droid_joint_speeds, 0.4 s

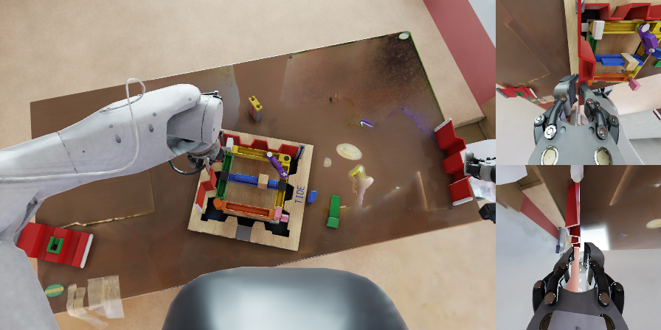R joints -27 -11 18 -76 173 9 -40, 480 -539 120, 50 6 -86, -12 99 0, 16. L joints -20 -62 24 -89 -32 44 -62, 435 121 199, 1 0 -100, -15 -99 0, 3. Camera 190 16 1005, 28 1 -96, 4 -100 0

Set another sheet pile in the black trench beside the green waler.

[0.00, 0.01, 0.00, -0.01, 0.00, 0.00, 0.00, 0.85, 0.05, -0.01, 0.01, 0.02, 0.00, -0.01, 0.05, 1.00]
